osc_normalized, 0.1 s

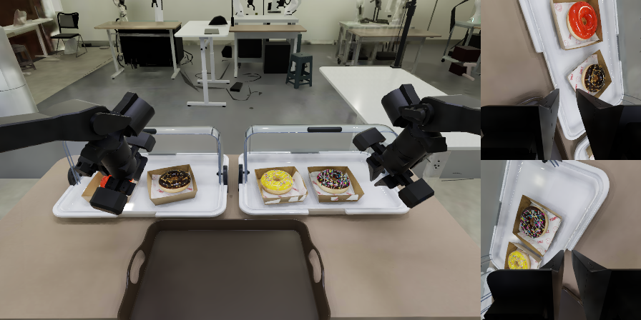R 447 -344 143, 44 5 -90, -79 -45 -41, 10. L 447 222 142, 50 7 -87, 84 -27 46, 21. Camera -103 -19 553, 84 -1 -54, -1 -100 0

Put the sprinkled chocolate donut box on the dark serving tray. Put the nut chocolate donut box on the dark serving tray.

[0.015, 0.007, -0.020, 0.020, 0.020, -0.032, 0.74, 0.012, -0.024, -0.021, -0.033, 0.007, 0.041, 0.49]
